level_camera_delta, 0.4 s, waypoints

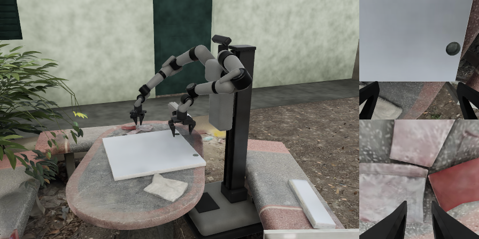R -285 803 2116, -1 100 0, -98 -1 20, 29. L 13 676 1628, 0 100 1, 95 -1 33, 90. Camera 839, 0 34 94, 100 0 0

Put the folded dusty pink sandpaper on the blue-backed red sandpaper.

R499454502500500500541 L500501502500500500499
